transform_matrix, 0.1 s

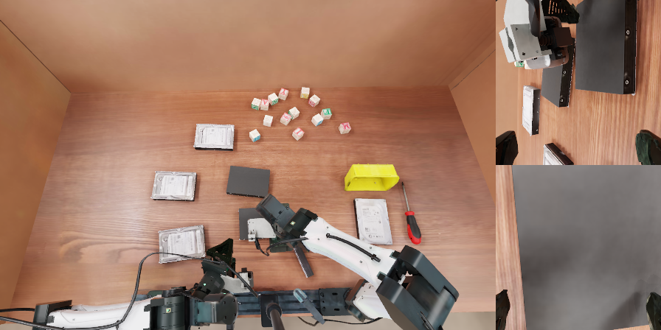R 212 -29 39, 18 14 -97, 98 5 19, 90. L 133 105 120, 76 -39 -52, -57 -3 -82, 71. Camera 74 56 881, 38 0 -92, -1 -100 0
right matrix: -0.075 0.981 0.177 0.212 0.989 0.050 0.140 -0.029 0.128 0.186 -0.974 0.039; gripper: 0.090
left matrix: -0.304 -0.573 0.761 0.133 -0.922 -0.025 -0.387 0.105 0.241 -0.819 -0.520 0.120; gripper: 0.071

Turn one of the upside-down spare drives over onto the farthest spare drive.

right matrix: -0.056 0.985 0.166 0.222 0.993 0.037 0.115 -0.037 0.107 0.171 -0.979 0.026; gripper: 0.091
left matrix: -0.304 -0.573 0.761 0.133 -0.921 -0.027 -0.388 0.105 0.243 -0.819 -0.520 0.120; gripper: 0.070
